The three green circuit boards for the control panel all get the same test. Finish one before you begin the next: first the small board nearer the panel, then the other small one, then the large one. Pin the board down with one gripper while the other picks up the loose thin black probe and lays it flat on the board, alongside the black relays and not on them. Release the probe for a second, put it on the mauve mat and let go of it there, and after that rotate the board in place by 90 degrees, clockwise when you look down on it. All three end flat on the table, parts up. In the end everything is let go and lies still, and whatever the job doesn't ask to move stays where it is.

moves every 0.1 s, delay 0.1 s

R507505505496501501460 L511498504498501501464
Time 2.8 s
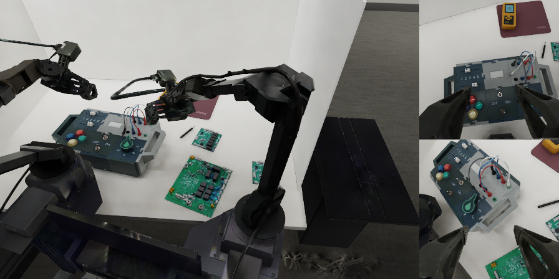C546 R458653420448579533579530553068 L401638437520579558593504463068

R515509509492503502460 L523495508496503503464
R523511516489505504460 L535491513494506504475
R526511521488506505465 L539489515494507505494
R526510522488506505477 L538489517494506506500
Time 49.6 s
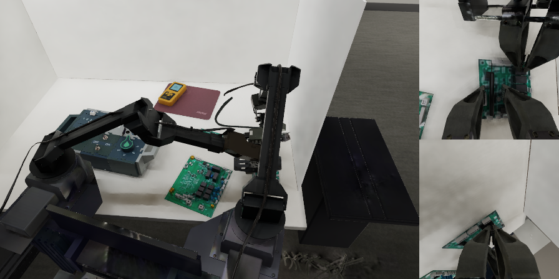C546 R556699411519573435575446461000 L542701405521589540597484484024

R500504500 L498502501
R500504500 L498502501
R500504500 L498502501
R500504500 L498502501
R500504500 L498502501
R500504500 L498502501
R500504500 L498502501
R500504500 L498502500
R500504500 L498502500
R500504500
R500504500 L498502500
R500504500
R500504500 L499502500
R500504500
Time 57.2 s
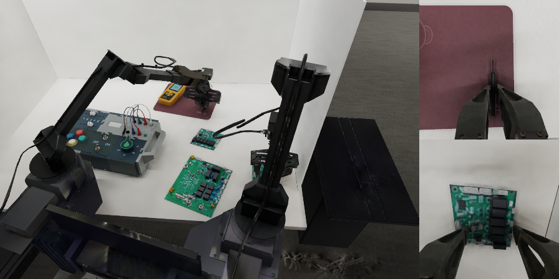C546 R551701400502600507599499488065 L495700494512591539596499471007

R499502497
R500501498
hold
hold
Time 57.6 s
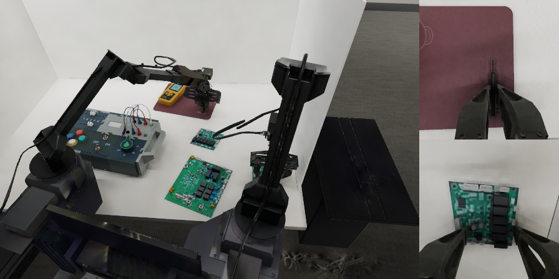C546 R551702399502600507599499488065 L495700494513591539596499471007

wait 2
R499499498 L500505499
R499499496 L500510499
R499499496 L500509499
R499499497 L499508498
R500499498500501501460 L499505499499500501525
R500499499500501501460 L499506498499500501525
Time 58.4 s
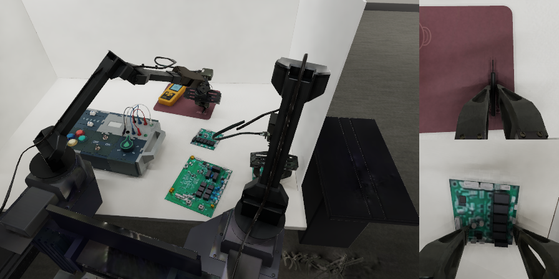C546 R551702398501600507599500488053 L496701494513591540595499470012

R500499500500500500460 L499506498499500501519
R500499501501500500475 L499506498
R500499502501500500485 L499504498
R500499502501500500485 L499503498
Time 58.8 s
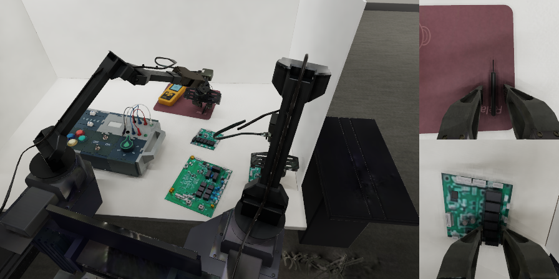C546 R551702398501600507599500487024 L496701494513591539595500470030

R500499501500500500485 L499503499
R499495500500503500490 L500498498
R499490500500505500490 L499492499
R498491499500512500490 L499488499
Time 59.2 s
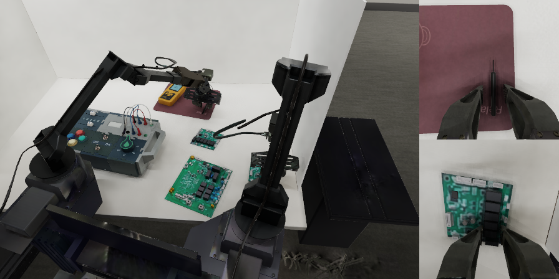C546 R551700398501600507599500483024 L495701494512591539595500470031

R497494498500517499490 L499483500
R495498497500520499490 L501482500
R494499499500520500490 L501479502
R494499499500520500490 L502480503
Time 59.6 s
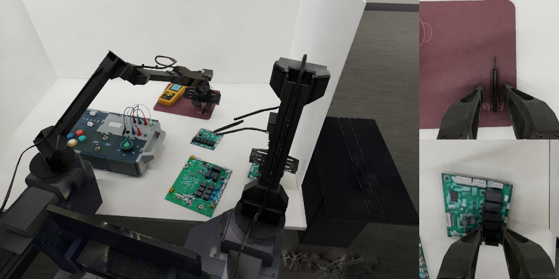C546 R550699397503600506591500459024 L494701493510592537595501470031

R494499499501520500490 L504481503502500498500
R494499500500520500490 L503484502
R493500500500520500490 L503485502
R493500501500520499490 L504484503502500498500
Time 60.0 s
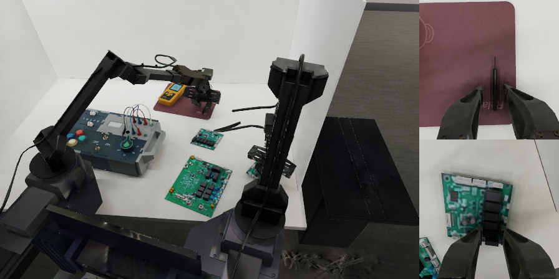C546 R548699396504600505576500435024 L494700493510592537595501470031

R493500501500520499490 L503485502
R494500501500520500490 L502488502
R494500501500520500490 L501493501
R494500501500520500490
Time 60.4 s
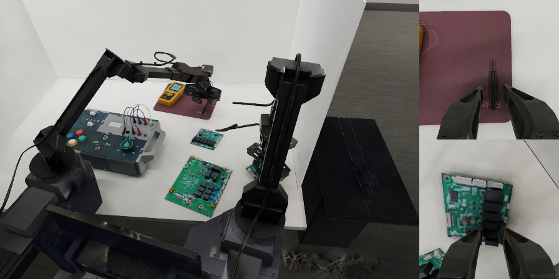C546 R546699397505600504555500417024 L495696494512591539595500470031

R493500502500520500490
R494500502499520500490
R494500503499520500490
R496501505500520500490
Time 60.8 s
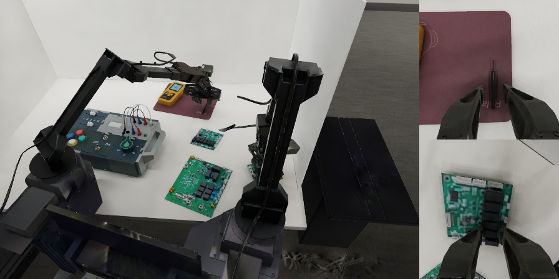C546 R544699396506600502528500404024 L495696494512591539595500470031

R497501507500521500490
R498501507500521500490
R499501506499521500490
R500501506500519500490
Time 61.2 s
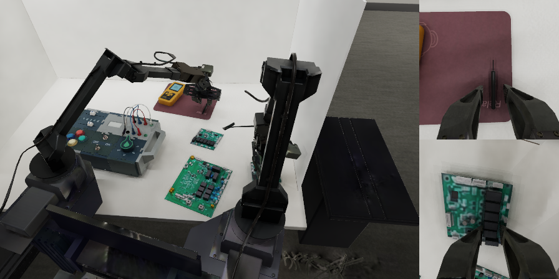C546 R543698397506600500504500400024 L495696494512591539595500470031

R501501506500517500490
R501505505499510500490
R500507504499504500490
R500506503
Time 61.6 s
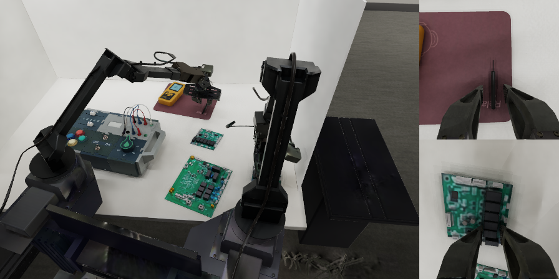C546 R544699397506600499489499401024 L495696494512591539595500470031

R500506503
R500507503
R501506503
R501503504
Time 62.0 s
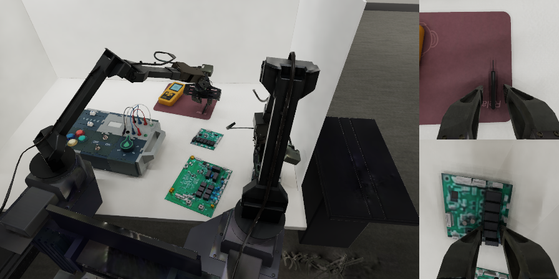C546 R544701398506600499489499401024 L495696494512591539595500470031

R500502503
R500502503
R501502503
R501501503
R500501502
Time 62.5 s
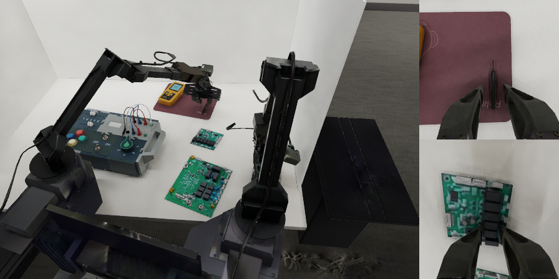C546 R544701398506600499489500401024 L495696494512591539595500470031

hold
hold
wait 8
R500500500500500500514 L501507501500502500500
R500500500500500500514 L502516502500504500500
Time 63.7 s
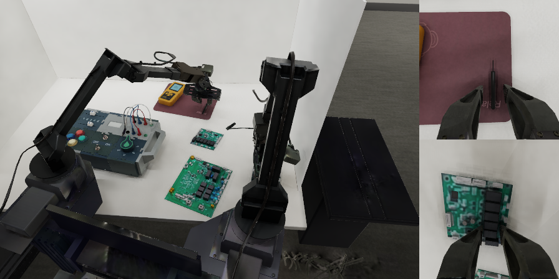C546 R544702398506600499489500401025 L495696494512591539595500470031

R500494500500500500524 L501521502500503500500
R500488500500500500515 L499525500
R495475501500496501508 L497520500
R489465501499492502500 L497515500
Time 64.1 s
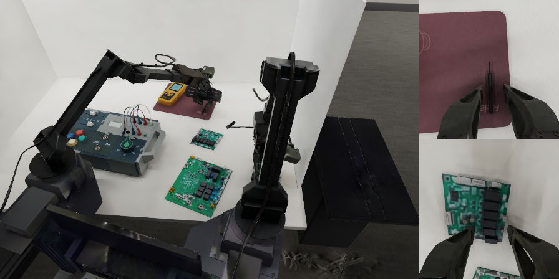C546 R543698398506600498490499400049 L497699494515591540594499467031

R490472501499494502500 L496513500
R481479501499493503460 L496513500
R471482501499490504460 L496512500
R468483502499489504464 L496512500
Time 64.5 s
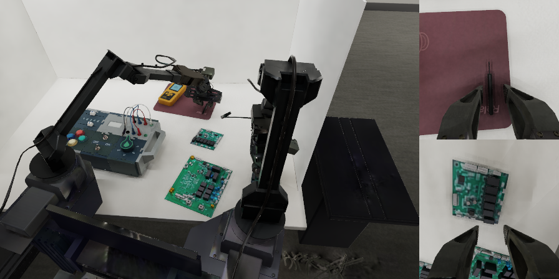C546 R537690398503600497500497400016 L497700494515591539594499467031

R465486503499489504484 L497509500
R463490503499489504500 L498504502
R465492504499489504500 L498504502
R463495503499488504500 L498503501
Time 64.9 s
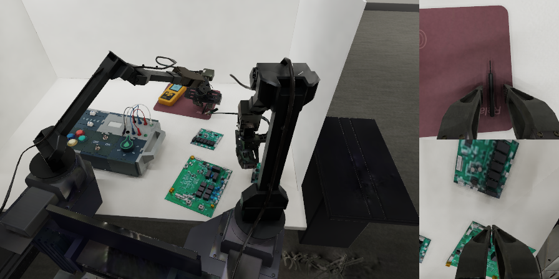C546 R523686399498600494516495401000 L497701494514591539594499467031

R464498503499489504500 L497504500
R466500502499490504500 L497504500
R477501501499493503500 L497504499
R484506502500494503500 L498503500
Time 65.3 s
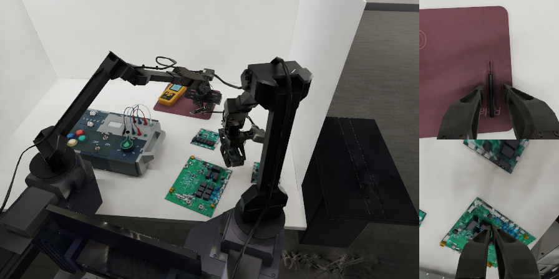C546 R513686399495600493526495404000 L497701494514591539594499467031

R487509502500495503500 L498503500
R488510502500495503500 L498503500
R490509502500496502500 L498503500
R491507502500496501500 L498503500
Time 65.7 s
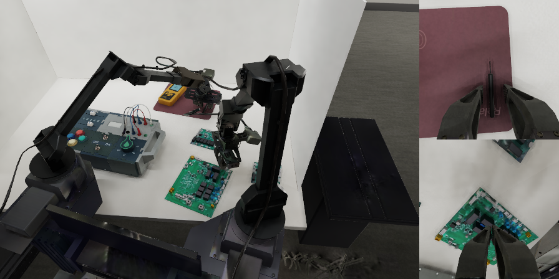C546 R509689399493599492531495405000 L497701494514591539594499467031

R492506502500496501500 L498503500
R493506501500496502500 L498503500
R493506502500497502500 L497503499
R493506502 L498503500
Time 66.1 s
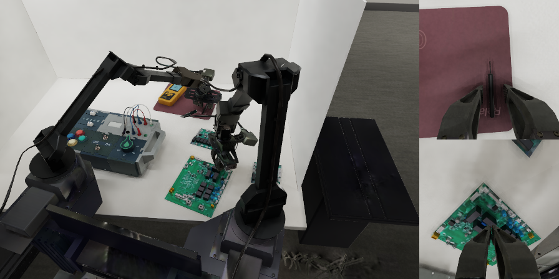C546 R507691399491599491535495406000 L497701494514591539594499467031

R495504502 L498503500
R498502502 L497503499
L498503500
L498503500
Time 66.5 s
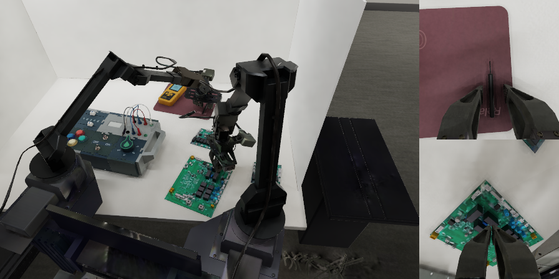C546 R506693399491599491536495407000 L497701494514591539594499467031

L497503499
L497503499
L498503500
L498503500
L497503499
R499502500 L497503499
R499505499 L498503500
R498507498 L498503500
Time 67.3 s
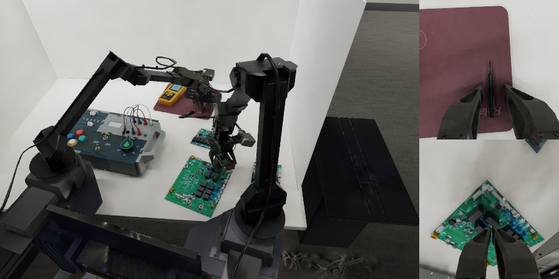C546 R506693400491599491536495407000 L497701494514591539594499467031

R498508497 L497503499
R499508497 L497503499
R500507496 L498503500
R500506496 L498503500
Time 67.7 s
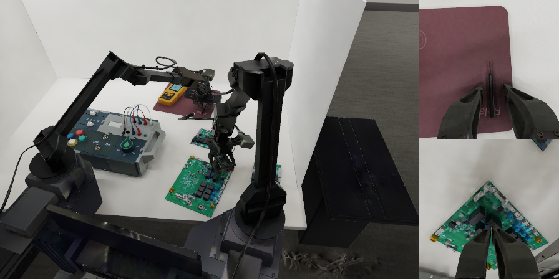C546 R505695400491599492536496407000 L497701494514591539594499467031

R500506496 L497503499
R500507496 L498503500
R500506496 L498503500
R500506496 L497503499
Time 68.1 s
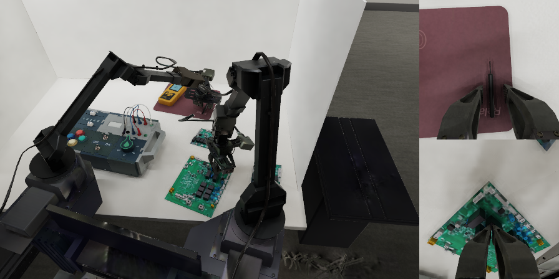C546 R505697400491599492535496407000 L497701494514591539594499467031

R500500500 L500500500
L500500500
R500499500
hold
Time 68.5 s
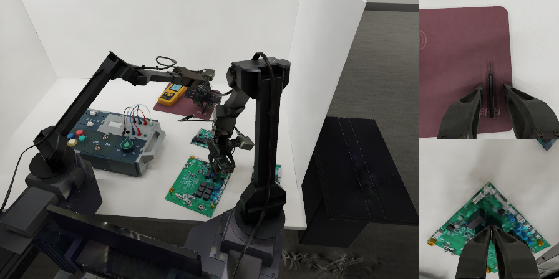C546 R505697400491599491536495407000 L497701494514591539594500467031

R500502499
R501503499 L500502499
R501503499 L499502499500500500470
R500503499 L500501499500500500470
R500503499 L498502499500500501482
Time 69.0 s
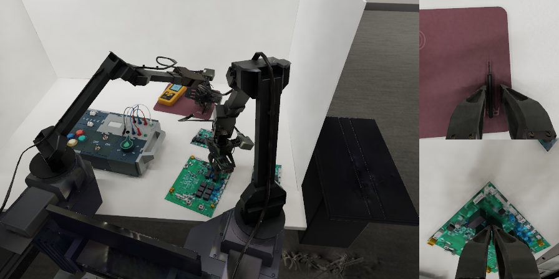C546 R505697400491599492536495407000 L497701494515591539594499467008

R501503499 L498502499500500500494
R500502500 L498501499500500500494
R500502500 L498501500500500500494
R501502499
R501503499
R500503499
R500503498
R500502500
R501503499
R501503500
R500503499
R500502499 L499494500
R501502499 L499487500
R501503500 L495475485500501500494
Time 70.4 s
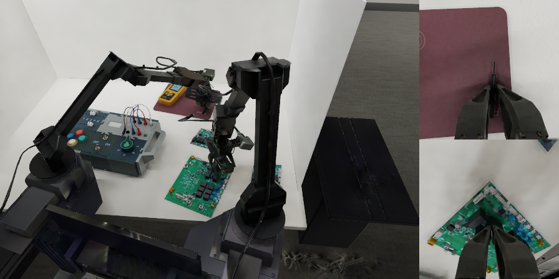C546 R505697400491599492536495407000 L497701494514591539594499467007

R500503499 L493462471
R500503499 L495461462
R500502500 L501463459502503497494
R500502500 L504471456502504498494
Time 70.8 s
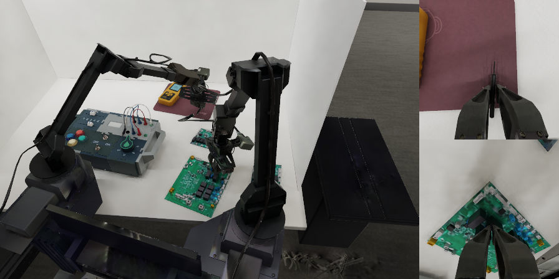C546 R505697400491599492536495407000 L490695484512592538595501468007

R501503499 L503475456502504498494
R500503499 L501477456502503498494
R501503499 L500478457502503498494
R501502499 L500480456501504498494
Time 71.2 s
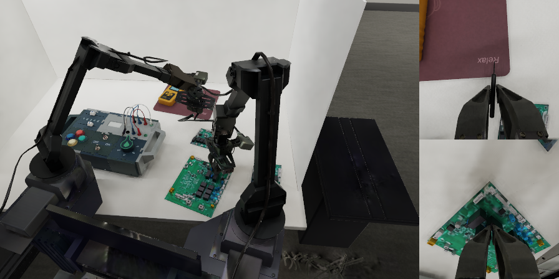C546 R505697400491599492536495407000 L488690470512592538594501467007

R500502499 L499483455501504498494
R500503499 L499484455501503498494
R501503499 L498485454501503498494
R501503500 L498487454501503498494
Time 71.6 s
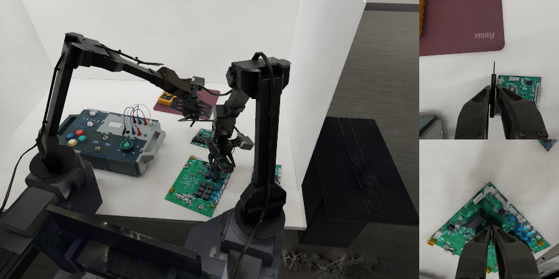C546 R505697400491599492536495407000 L485687454513592538594501465007

R500502499 L498488454501504498494
R500502499 L497489454501504499494
R501503499 L497490454501504499494
R501503499 L497491453501503499494
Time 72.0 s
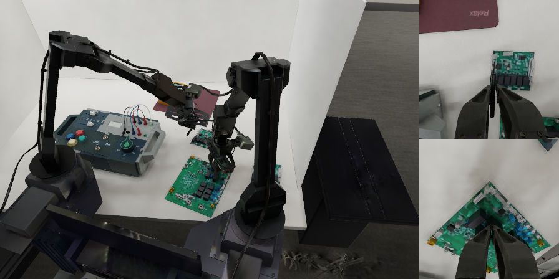C546 R505697400491599492536495407000 L483685442514591538593500464007

R500503499 L496493453500503499494
R500502499 L496494453500503499494
R501502499 L495495454500503500494
R501503499 L495497454500504500494
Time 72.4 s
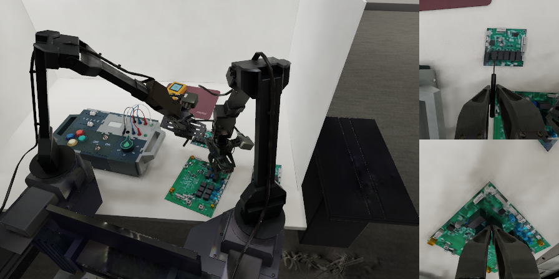C546 R505697400491599492536495407000 L480683427516591538593499463007

R500503499 L495498453500504500494
R500503499 L496499453501503500494
R500502500 L497502453501503500494
R501502499 L498505454500503500494
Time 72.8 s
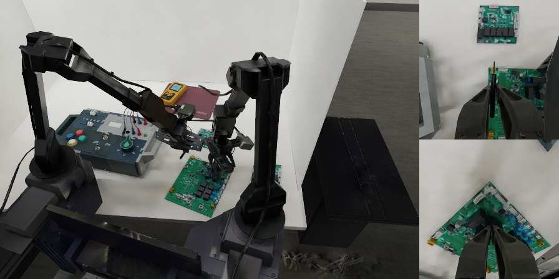C546 R505697400491599492536495407000 L479683412517591538592499461007

R501502499 L498506454500503500494
R500503499 L502514460500503501494
R501503499 L505520467500504501494
R501503499 L505523475500503502494
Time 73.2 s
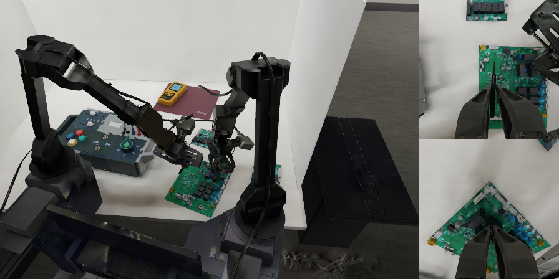C546 R505697400491599492536495407000 L479688399517591537591500459007

R501502499 L507519479
R501502499 L506512485
R500503499 L505512490
R500503499 L505512494
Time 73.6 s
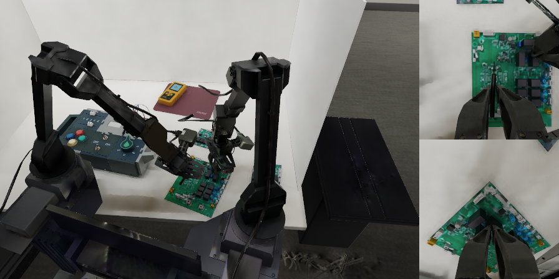C546 R505697400491599492536495407000 L480692396517591537591500459007

R501503499 L504513495
R501502499 L504511495
R500502499 L503510496
R500503499 L502509496
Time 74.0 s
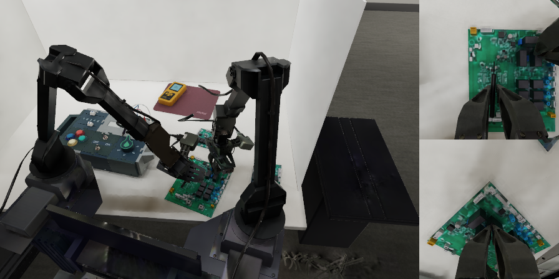C546 R505697400491599492536495407000 L481696395517591537591500459007

R501503499 L502509496
R501503499 L502509496
R500502499 L501507496
R500502500 L501504496
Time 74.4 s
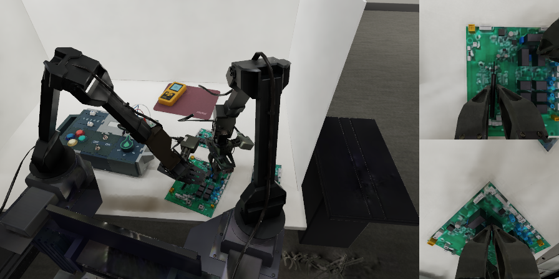C546 R505697400491599492536495407000 L481698395517591537591500459007

R501503500 L501502496
R501503499 L501502496
R501503499 L501502496
R500502499 L501501496
R500502499 L500501496
R501503499 L501500496
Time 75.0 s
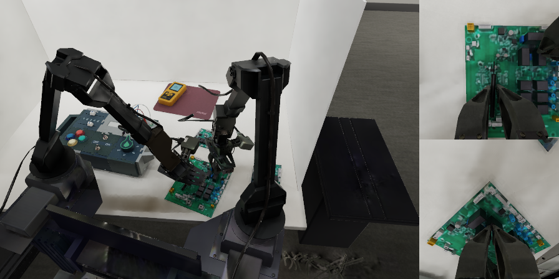C546 R505697400491599492536495407000 L481699395517591537591500458007

R501503500 L500500498
R500503499
R500502499
R501502499
R501503499 L501502500
R501503499 L504503499
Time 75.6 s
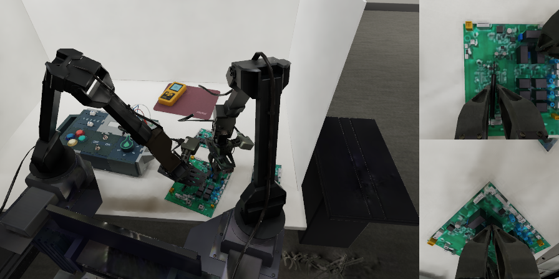C546 R505697400491599492536495407000 L481699394517591537591500458007

R501503499 L504504499
R500503499 L505503499501500499494
R500502499 L504504499
R501502499 L503506499
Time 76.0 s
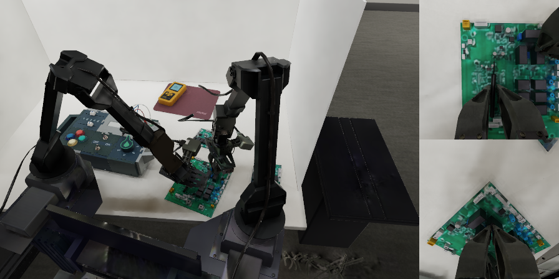C546 R505697400491599492536495407000 L482700394517591538591500458007

R501503499 L502507500
R500503499 L501506500
R500503499 L500500500
R501502499
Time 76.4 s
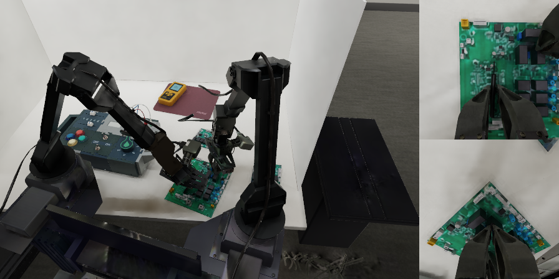C546 R505697400491599492536495407000 L482701394517591539591500458007

R501502499 L500500500
R501503500 L500499500
R500503499 L499498500
R500503499 L498497500
R501502499 L498497501
R501502499 L499497501500500500519
R500503499 L499497500500500500519
R501503499 L499497500500500500515
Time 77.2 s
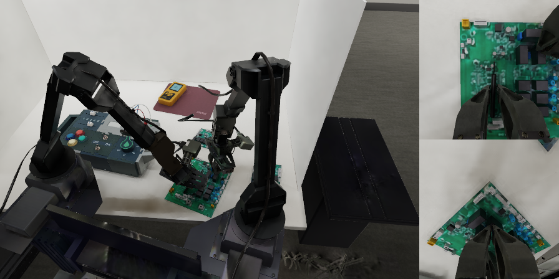C546 R505697400491599492536495407000 L482701394517591539591501459022

R501503499 L499497500
R500502499 L500498499
R500502499 L500499499
R501503499
R501503499
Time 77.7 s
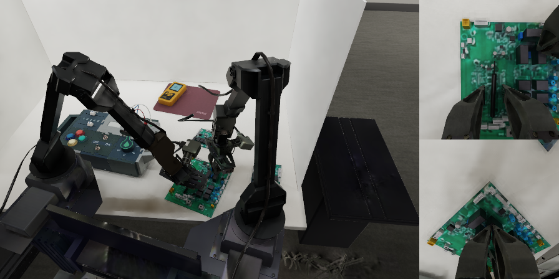C546 R505697400491599492536495407000 L482701394517591538591500458024

R501503499
R500503499
R500502499
R501502499
R501503499
R501503499
R500503499
R500503499
R501502499
R501502499 L500502501500500500491
R500503499 L500505501500500500491
R500503499 L500504501500500500492
R501503499 L499505501
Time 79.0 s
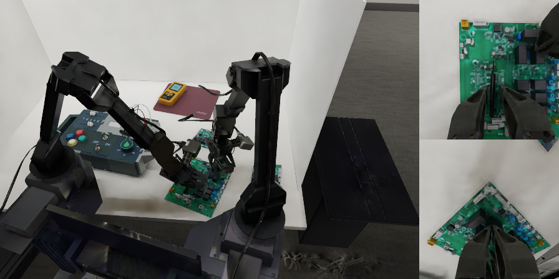C546 R505697400491599492536495407000 L483701394519591538591499458015

R501502499 L498505501
R500502499 L498505500
R500503499 L498505501
R501503499 L498505501
R501503499 L499504500500500501487
